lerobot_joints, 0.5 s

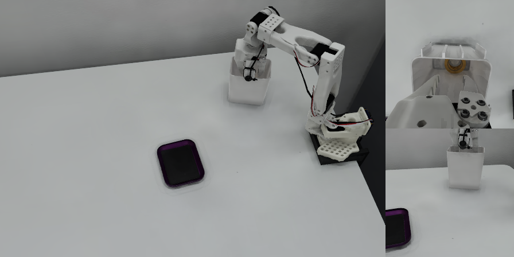R joints 48 9 -7 84 -144, 141 -163 89, 2 -5 -100, -97 24 -3, 32. Camera 363 459 810, -8 -56 -83, -99 14 0
{"j1.pos": 47.7, "j2.pos": 8.7, "j3.pos": -7.1, "j4.pos": 84.1, "j5.pos": -143.5, "grip.pos": 28}

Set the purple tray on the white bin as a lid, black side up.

{"j1.pos": 38.4, "j2.pos": 1.7, "j3.pos": -16.0, "j4.pos": 93.3, "j5.pos": -137.0, "grip.pos": 22}
